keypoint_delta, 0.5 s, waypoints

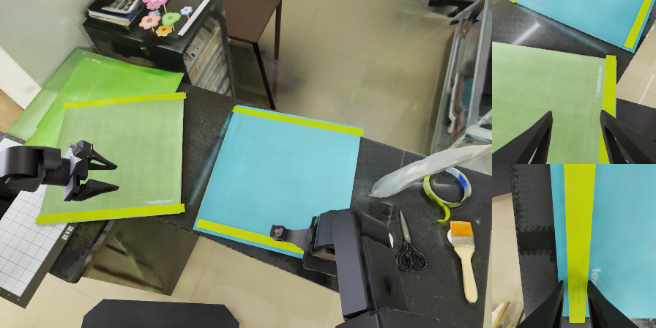R 120 708 126, -1 100 0, 26 0 97, 24. L -330 632 282, 69 70 17, 25 0 -97, 50. Camera 721, -4 90 44, 100 5 0

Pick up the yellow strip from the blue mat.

R500502499502500511496500488 L500500500501500496499500504
